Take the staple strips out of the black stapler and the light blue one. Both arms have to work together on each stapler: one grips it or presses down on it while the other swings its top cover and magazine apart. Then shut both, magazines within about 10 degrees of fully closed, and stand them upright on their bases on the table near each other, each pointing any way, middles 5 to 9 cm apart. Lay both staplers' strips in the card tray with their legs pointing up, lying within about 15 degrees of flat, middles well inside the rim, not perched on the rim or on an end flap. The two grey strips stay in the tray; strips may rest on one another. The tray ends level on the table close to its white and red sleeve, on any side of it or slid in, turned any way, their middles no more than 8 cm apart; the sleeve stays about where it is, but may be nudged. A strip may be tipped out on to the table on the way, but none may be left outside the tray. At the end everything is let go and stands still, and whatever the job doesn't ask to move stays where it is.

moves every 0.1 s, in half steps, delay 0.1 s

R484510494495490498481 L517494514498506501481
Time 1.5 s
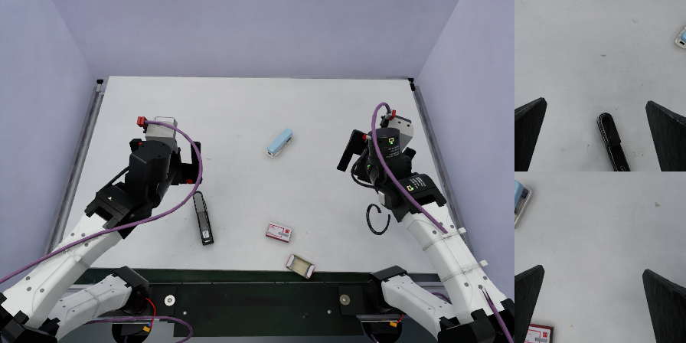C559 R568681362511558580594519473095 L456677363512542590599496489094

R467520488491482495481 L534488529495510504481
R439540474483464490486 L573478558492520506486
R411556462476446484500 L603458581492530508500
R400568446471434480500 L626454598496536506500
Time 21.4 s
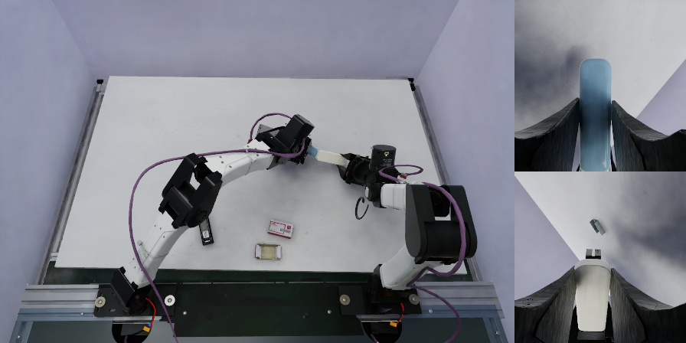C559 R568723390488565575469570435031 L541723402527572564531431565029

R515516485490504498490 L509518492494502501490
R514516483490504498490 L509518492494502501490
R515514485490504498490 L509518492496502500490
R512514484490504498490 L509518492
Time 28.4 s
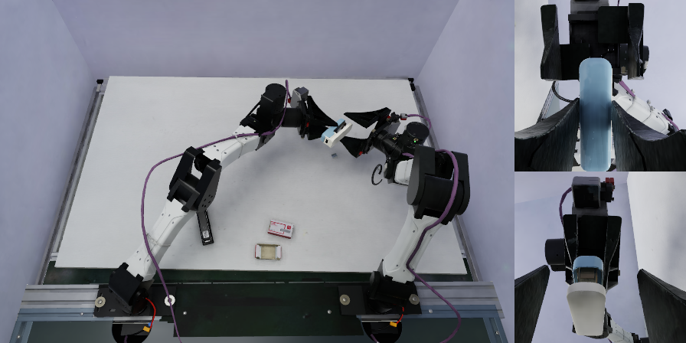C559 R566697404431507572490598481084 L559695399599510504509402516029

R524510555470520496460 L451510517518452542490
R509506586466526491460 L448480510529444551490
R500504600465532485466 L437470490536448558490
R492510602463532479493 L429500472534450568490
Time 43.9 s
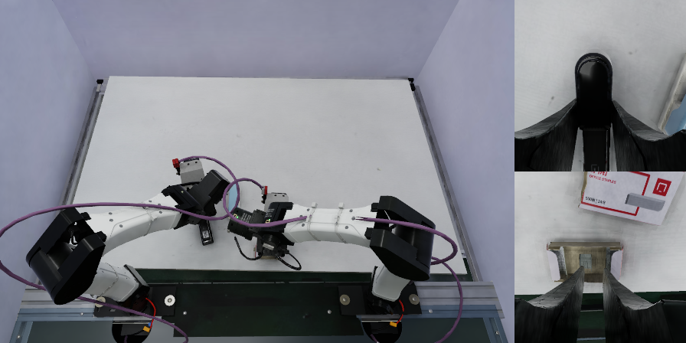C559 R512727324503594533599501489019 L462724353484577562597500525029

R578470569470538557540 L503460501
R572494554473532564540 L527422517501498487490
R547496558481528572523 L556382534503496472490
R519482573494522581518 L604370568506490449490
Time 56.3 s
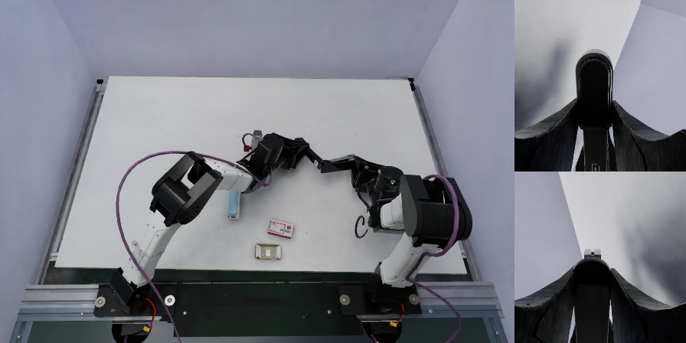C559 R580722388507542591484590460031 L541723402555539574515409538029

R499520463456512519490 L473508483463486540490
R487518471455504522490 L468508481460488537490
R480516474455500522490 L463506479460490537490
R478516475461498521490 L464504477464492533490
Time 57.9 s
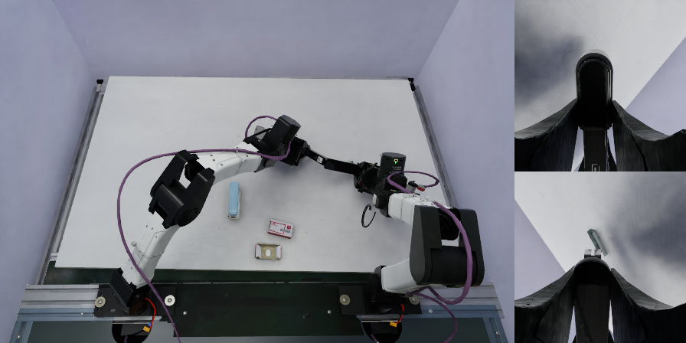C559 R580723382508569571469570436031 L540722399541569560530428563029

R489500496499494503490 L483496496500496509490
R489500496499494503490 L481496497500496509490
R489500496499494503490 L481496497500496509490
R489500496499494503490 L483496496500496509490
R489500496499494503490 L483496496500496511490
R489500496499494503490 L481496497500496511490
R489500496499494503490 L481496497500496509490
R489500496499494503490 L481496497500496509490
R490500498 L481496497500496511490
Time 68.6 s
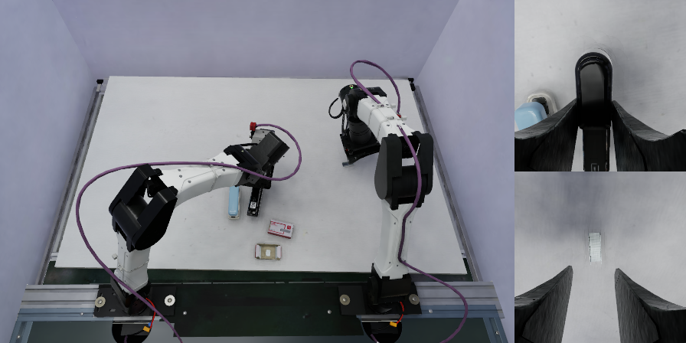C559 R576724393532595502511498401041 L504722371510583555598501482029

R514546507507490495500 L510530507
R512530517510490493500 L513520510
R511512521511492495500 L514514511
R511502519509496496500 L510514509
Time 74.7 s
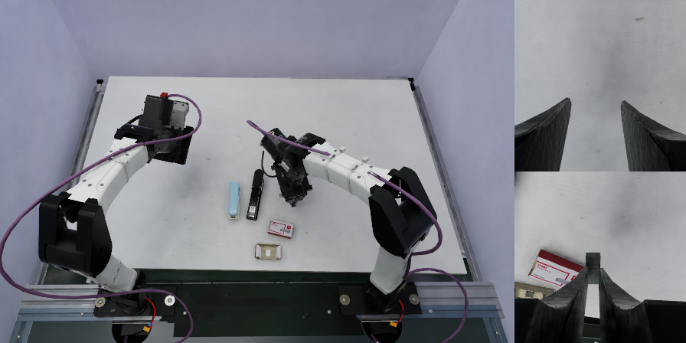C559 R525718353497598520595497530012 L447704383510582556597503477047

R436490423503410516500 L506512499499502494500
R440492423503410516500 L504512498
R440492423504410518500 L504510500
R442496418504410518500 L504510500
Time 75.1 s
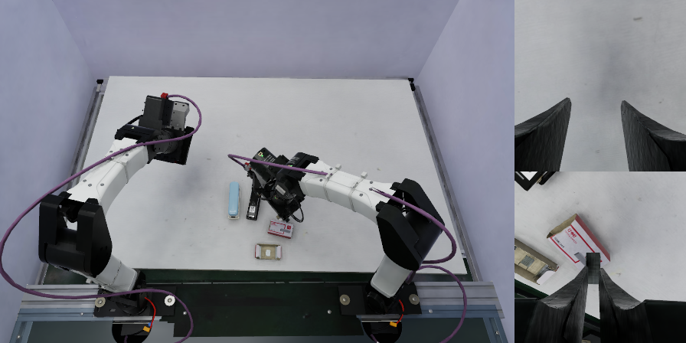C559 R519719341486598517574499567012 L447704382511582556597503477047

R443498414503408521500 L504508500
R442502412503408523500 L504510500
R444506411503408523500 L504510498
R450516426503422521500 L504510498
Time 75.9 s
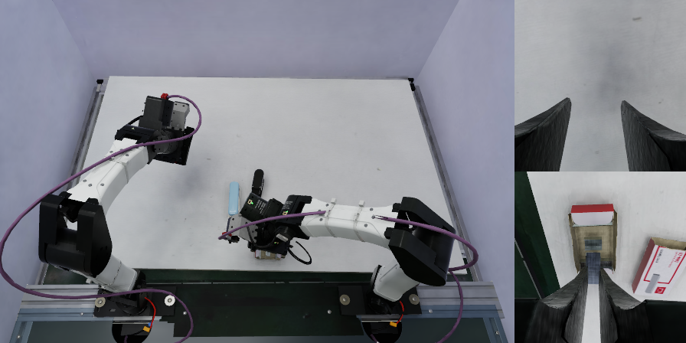C559 R512726320472596504512499599012 L447705382511582556597502476047

R474502500499492513500 L503504501
R477498497498496510500 L503504501
R481496495495496509500 L503504501
R484496494495498509500 L503504501
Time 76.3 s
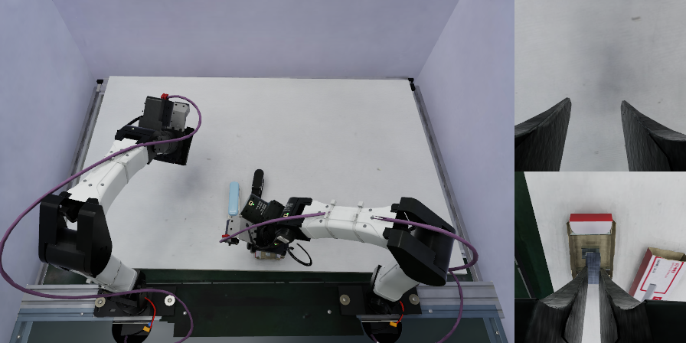C559 R511727321469595506509497600012 L448705382512582556597502476047

R484496494494498507500 L503504501
R484498494494498507500 L503504501
R486498493494498507500 L503504501
R486496493494498507500 L502506499
R486496493494498507500 L500504500
R485498491494498507500
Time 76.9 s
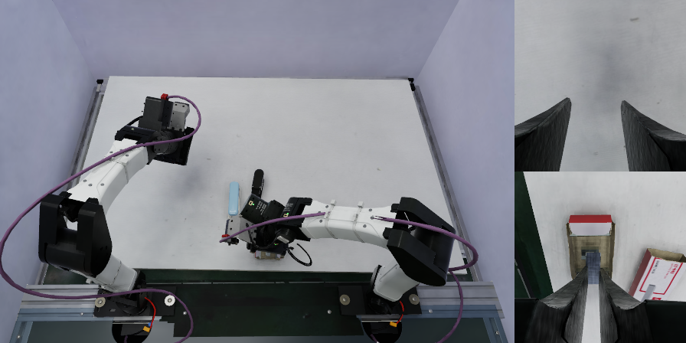C559 R511727321469595506509497600012 L448705382513582556597501476047

R486498493494498507500
R486498493494498507500
R486498493494498507500
R486498493494498507500
R478498490491494508500
R470500487488492512500
R470500487488492512500
R473500488490494511500
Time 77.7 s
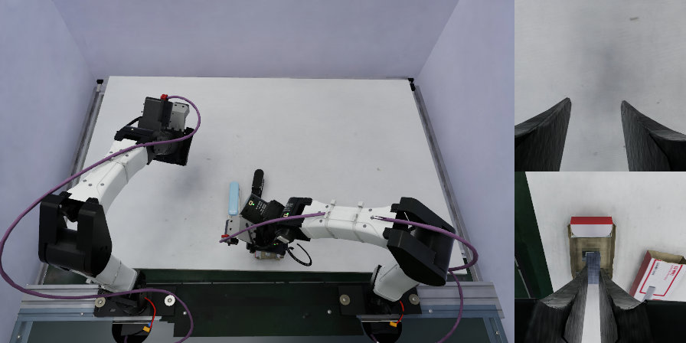C559 R510727321467594505508498600012 L448706382513582556597501476047

R482500493494496507500
R490502498497498503500
R493502499
R493502499
R492502497
R492502497
R492502497
R492502497
R491502495
R491502495
R492502497
R492502497
R492502497
R492502497
R492502497
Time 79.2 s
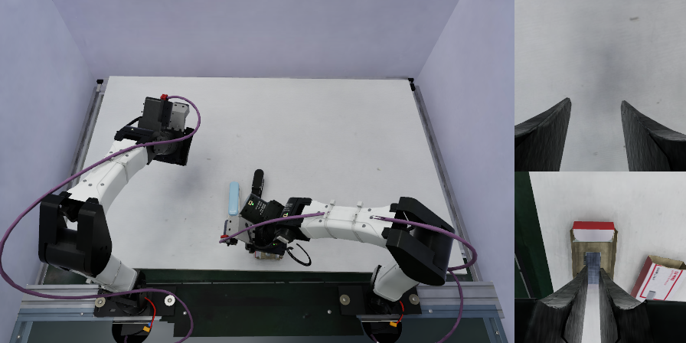C559 R509727321466594504507498600012 L448706382513582556597501476047

R494502496
R494502496
R494502496
R494500496
R496500495
R496500495496500502514
R496500495496500502508
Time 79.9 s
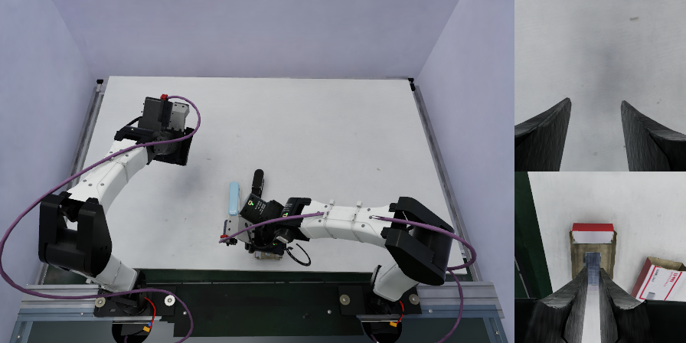C559 R509727321466594504507498600013 L448706382513582556597501476047

R496500495496500502505
R496500495
R496500495
R496500495
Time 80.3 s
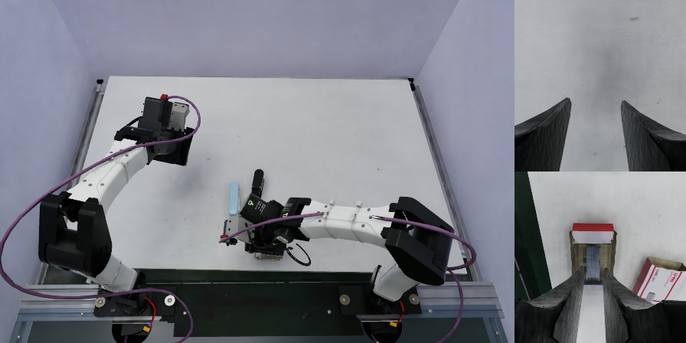C559 R509727321466594504507498600019 L448706382513582556597501476047

R496500495
R497478497
R497454499
R497412499
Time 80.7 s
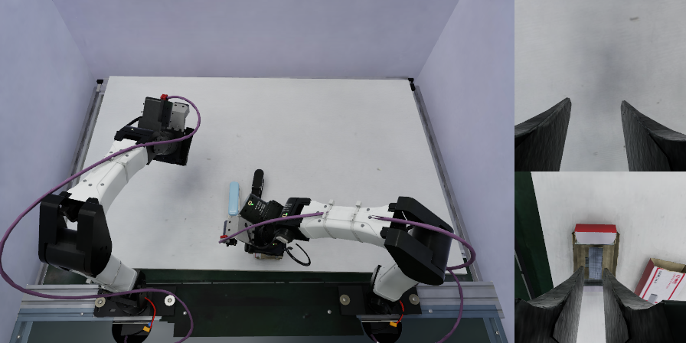C559 R509728320466594503507500600019 L448706382513582556597501476047

R494370501
R494364501502500505537
R503380497502500504537
R516428491499500498527
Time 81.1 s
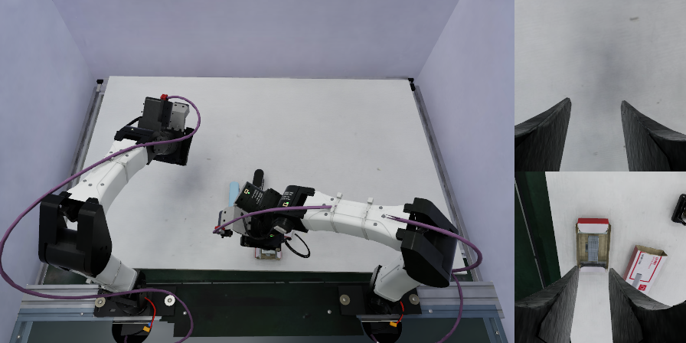C559 R506713321464593504507499600042 L448706382513582556597501476047

R519462489498500495500
R516476493
R507476497
R502474499
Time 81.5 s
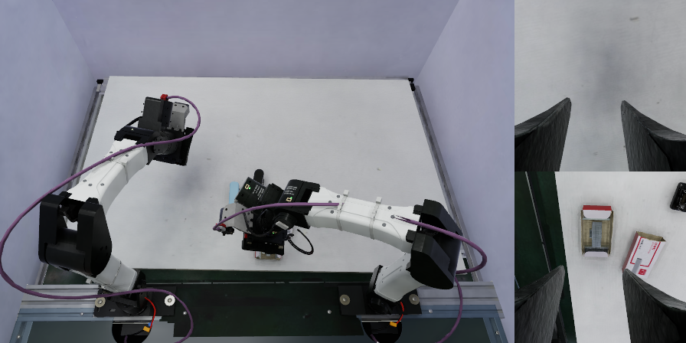C559 R509709320467594502507500600056 L448706382513582556597501476047

R498474501
R496474502
R496474502
R496474502
R496474502
R496474502
R496474502
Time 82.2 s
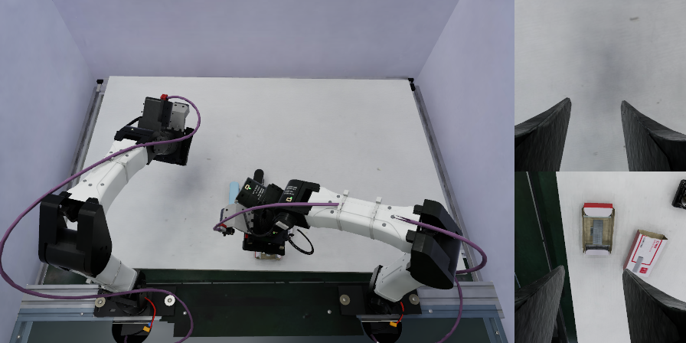C559 R509710320468595502507500600056 L448706382513582556597501476047

R496474502
R497478503
R499486503
R501496502
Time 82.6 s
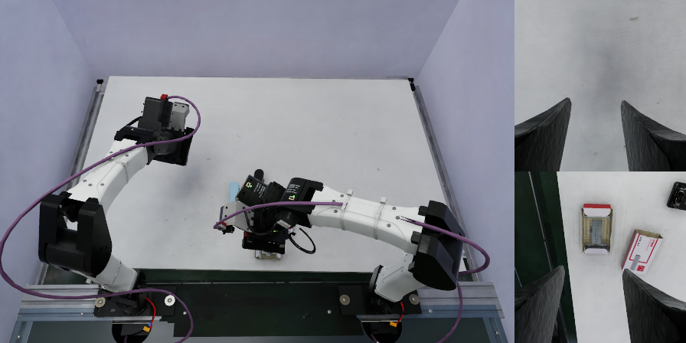C559 R509707320466594503507499600056 L448706382513582556597501476047

hold
hold
hold
hold
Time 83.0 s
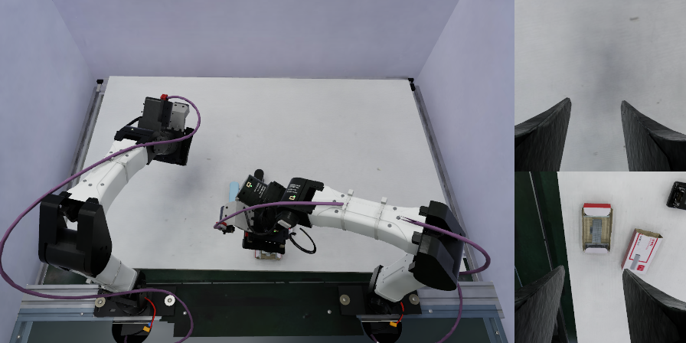C559 R509707320466594503507499600056 L448706382513582556597501476047

hold
hold
hold
hold
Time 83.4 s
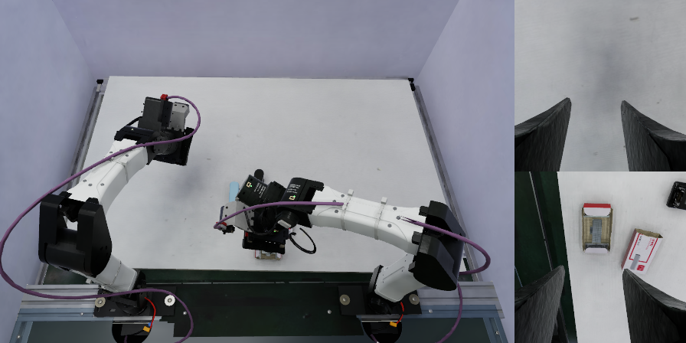C559 R509707320466594503507499600056 L448706382513582556597501476047

hold
hold
hold
hold
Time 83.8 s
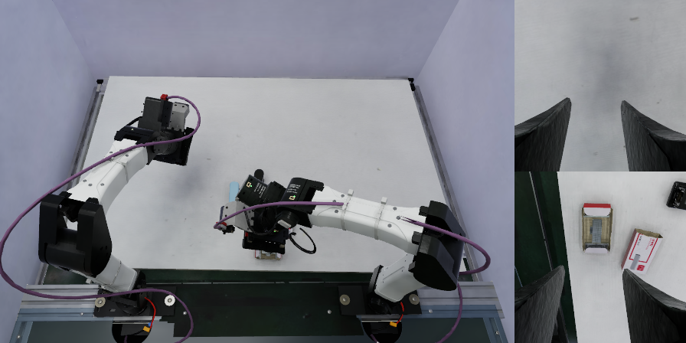C559 R509707320466594503507499600056 L448706382513582556597501476047

done
